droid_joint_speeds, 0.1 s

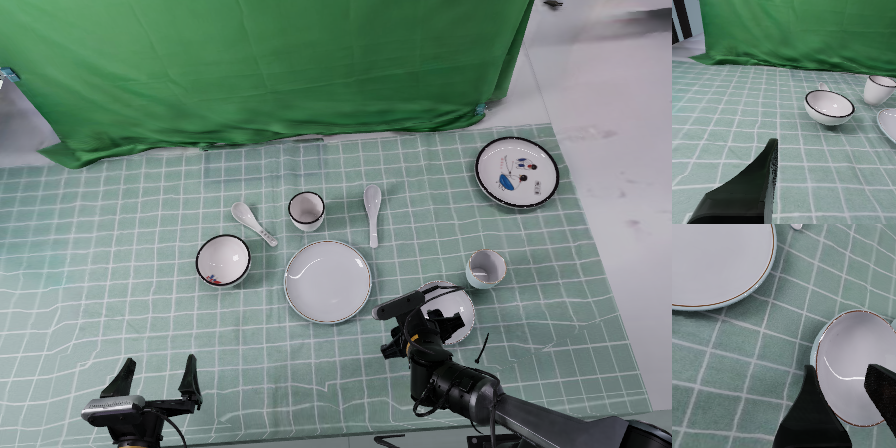R joints 51 82 -36 -51 37 65, 241 -158 81, 53 -11 -84, 28 -91 30, 42. L joints -1 1 3 -6 16 1, 177 286 141, 96 -4 -28, -1 -100 9, 99. Camera 46 -15 936, 42 0 -91, -5 -100 -2

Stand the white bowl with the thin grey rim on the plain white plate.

[-0.12, 0.26, 0.16, -0.39, -0.40, 0.45, 0.58, 0.00, 0.00, 0.00, 0.00, 0.00, 0.00, 0.00]
